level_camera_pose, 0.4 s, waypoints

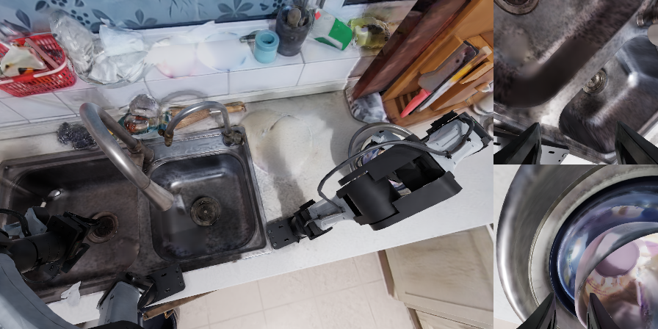R 442 614 228, 0 100 5, 80 -4 61, 27. L -321 591 46, 19 93 31, 45 -36 82, 59. Camera 907, 7 93 36, 100 -7 0
R611653307500600505580496561027 L420648262519593531545464582059

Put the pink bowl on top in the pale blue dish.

R609638307498600507580497561049 L420648262519593531545464582060
